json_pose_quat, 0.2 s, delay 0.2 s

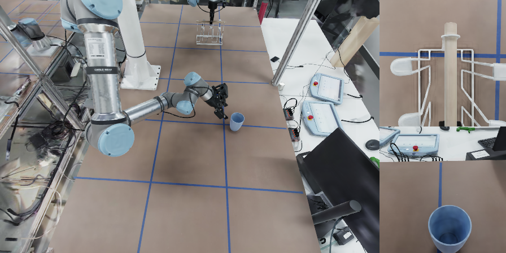R 590 -426 153, 67 -2 -74, -2 -100 1, 88. L 506 520 168, -1 0 -100, 1 -100 0, 14. Camera 416 -1134 1018, -3 57 -82, 100 6 0
{"right": {"position": [0.590, -0.426, 0.153], "rotation": [0.006, 0.934, -0.007, 0.358], "gripper": 0.088}, "left": {"position": [0.506, 0.520, 0.168], "rotation": [0.002, -1.000, -0.006, 0.003], "gripper": 0.014}}

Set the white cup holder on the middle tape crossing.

{"right": {"position": [0.590, -0.427, 0.153], "rotation": [0.007, 0.934, -0.007, 0.358]}, "left": {"position": [0.506, 0.519, 0.190], "rotation": [0.001, -1.000, -0.005, 0.003], "gripper": 0.000}}
